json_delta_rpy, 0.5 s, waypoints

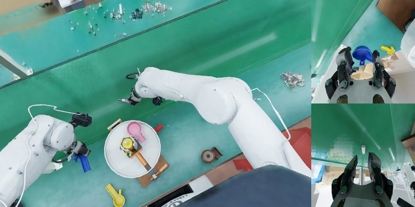R 562 -29 42, 25 34 -91, -80 60 0, 30. L 407 250 136, -12 7 -99, -70 -71 3, 57. Camera 216 4 910, 29 -14 -95, -44 -90 0

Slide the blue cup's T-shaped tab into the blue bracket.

{"right": {"position": {"x": 0.0, "y": 0.1, "z": 0.0}, "rotation": {"roll": 0.0, "pitch": 0.1, "yaw": -0.1}, "grip": 0.26}, "left": {"position": {"x": 22.4, "y": -36.0, "z": 54.7}, "rotation": {"roll": 0.8, "pitch": 0.8, "yaw": 21.6}, "grip": 0.13}}
